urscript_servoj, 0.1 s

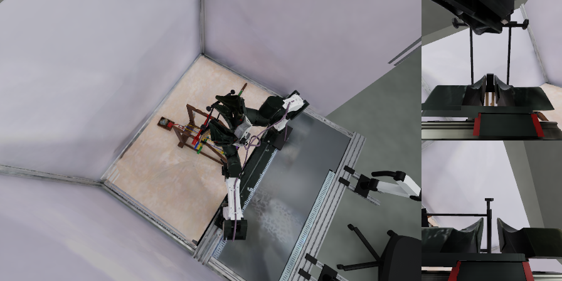R joints 67 94 126 -11 36 -82, 286 1 630, 85 46 27, -4 -45 89, 33. L joints -58 72 57 56 -19 51, 278 32 500, 67 -42 61, -14 -88 -45, 18. Camera 128 300 1298, 15 -24 -96, -84 -54 1
servoj([1.1695, 1.6475, 2.1932, -0.1943, 0.6364, -1.4360]) # right
rq_move(160) # right
servoj([-1.0097, 1.2584, 0.9973, 0.9765, -0.3308, 0.8937]) # left
rq_move(204) # left

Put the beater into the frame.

servoj([1.1701, 1.6521, 2.2012, -0.2066, 0.6363, -1.4398]) # right
rq_move(255) # right
rq_move(255) # left
